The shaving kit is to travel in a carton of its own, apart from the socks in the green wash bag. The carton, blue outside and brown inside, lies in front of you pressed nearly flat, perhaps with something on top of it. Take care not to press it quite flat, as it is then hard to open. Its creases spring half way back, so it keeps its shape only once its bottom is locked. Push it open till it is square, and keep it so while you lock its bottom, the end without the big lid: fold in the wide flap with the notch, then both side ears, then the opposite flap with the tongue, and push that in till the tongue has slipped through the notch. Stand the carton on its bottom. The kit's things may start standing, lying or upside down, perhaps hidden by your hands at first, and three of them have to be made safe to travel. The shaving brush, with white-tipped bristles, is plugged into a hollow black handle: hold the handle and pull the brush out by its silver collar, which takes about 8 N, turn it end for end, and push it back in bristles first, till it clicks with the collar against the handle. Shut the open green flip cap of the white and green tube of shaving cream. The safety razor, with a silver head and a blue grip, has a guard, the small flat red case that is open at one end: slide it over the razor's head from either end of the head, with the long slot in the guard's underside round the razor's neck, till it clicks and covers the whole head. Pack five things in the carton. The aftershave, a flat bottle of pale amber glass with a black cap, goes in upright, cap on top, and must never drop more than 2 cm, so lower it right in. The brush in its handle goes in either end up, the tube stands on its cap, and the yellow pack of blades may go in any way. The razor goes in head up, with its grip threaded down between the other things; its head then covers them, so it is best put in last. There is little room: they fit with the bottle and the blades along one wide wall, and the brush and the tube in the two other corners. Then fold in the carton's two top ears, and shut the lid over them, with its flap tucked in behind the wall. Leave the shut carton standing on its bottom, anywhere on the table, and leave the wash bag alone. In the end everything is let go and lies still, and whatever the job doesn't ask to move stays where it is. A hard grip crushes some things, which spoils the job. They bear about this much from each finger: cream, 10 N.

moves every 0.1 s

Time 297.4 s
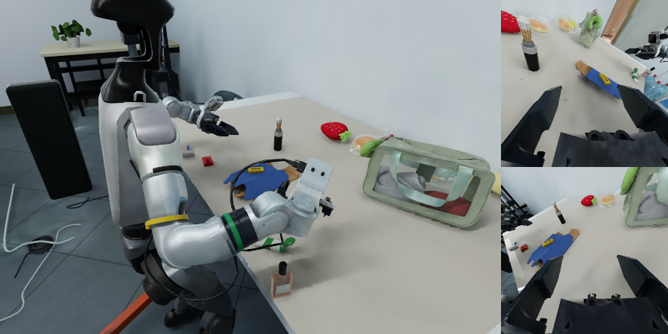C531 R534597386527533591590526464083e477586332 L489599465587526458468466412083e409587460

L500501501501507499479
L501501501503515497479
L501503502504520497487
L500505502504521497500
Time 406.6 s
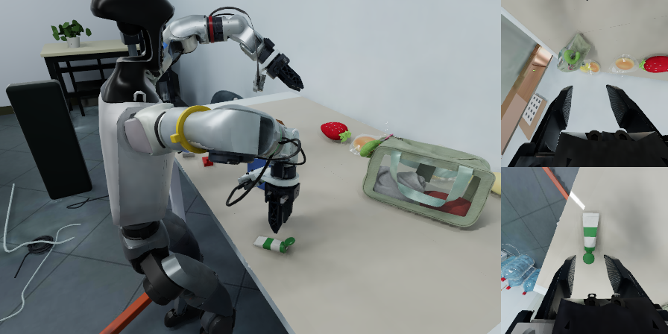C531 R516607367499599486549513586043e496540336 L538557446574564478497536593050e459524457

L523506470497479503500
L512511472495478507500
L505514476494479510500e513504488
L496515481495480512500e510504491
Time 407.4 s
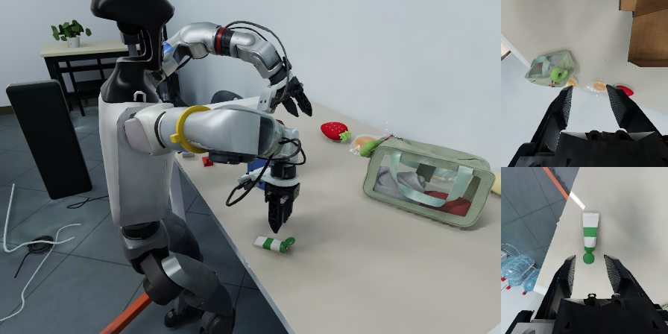C531 R516607367499599486549513586043e496540336 L537571432554584504448529581050e467526448

L474516484498487519500
L474515485498488518500
L476512487498490516500
L480509490498492513500
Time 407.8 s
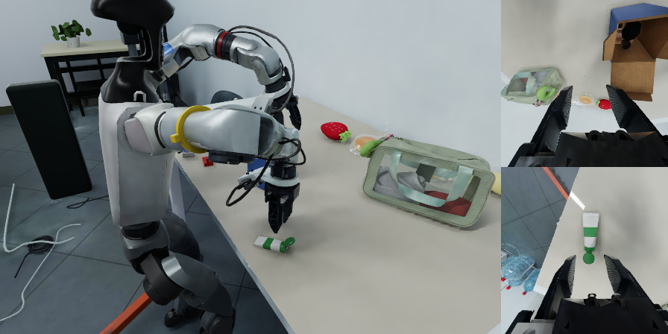C531 R516607367499599486549513586043e496540336 L529578427534593510434517573050e469526444

L488503494499495507500
L491502494499496505500
L492502495499496505500
L492503494499496506500
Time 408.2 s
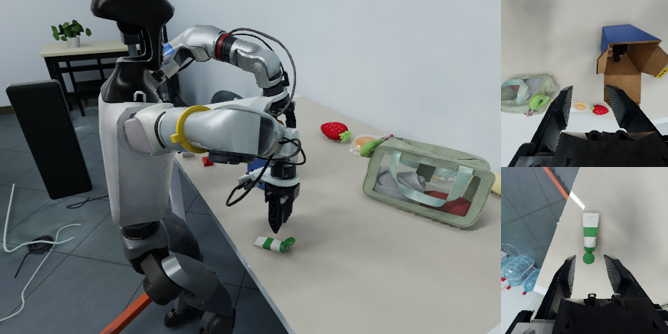C531 R516607367499599486549513586043e496540336 L525581425526596511429511570050e470527443

L493502495499496505500
L494501496499496504500
L494501497498496504500
L494502497498497504500
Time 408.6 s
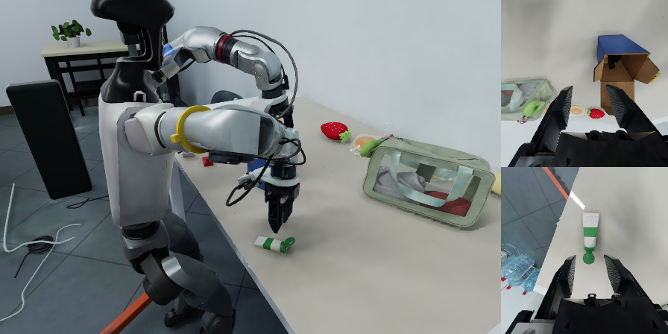C531 R516607367499599486549513586043e496540336 L522582424520597512426507567050e470527441

L495502497499497504500
L497500498
L499498499
L501496500
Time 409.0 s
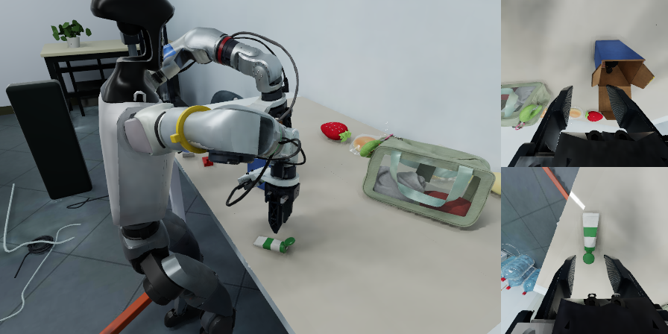C531 R516607367499599486549513586043e496540336 L521583423516598512425504566050e471528441

L501496500
L501496500
L501497500
L501497500
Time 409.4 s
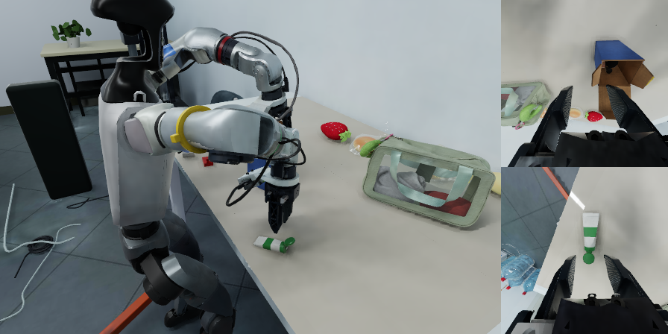C531 R516607367499599486549513586043e496540336 L521583423516598512425505566050e471528441

L501498500
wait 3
L500513499497500501500
L499526499495500504500
L499533499495500504500
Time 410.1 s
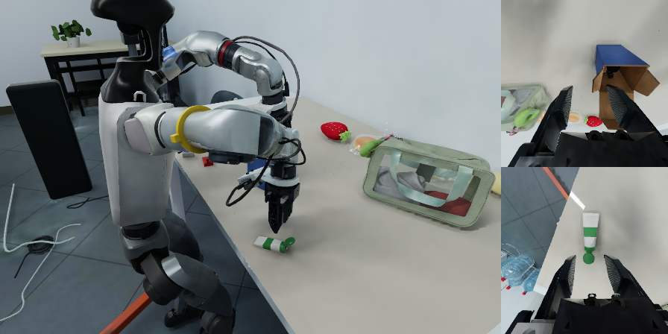C531 R516607367499599486549513586043e496540336 L521588423514599507424506565050e472530442

L499532500497501503500
L500528500498501502500
L500528500
L501527500499501501500
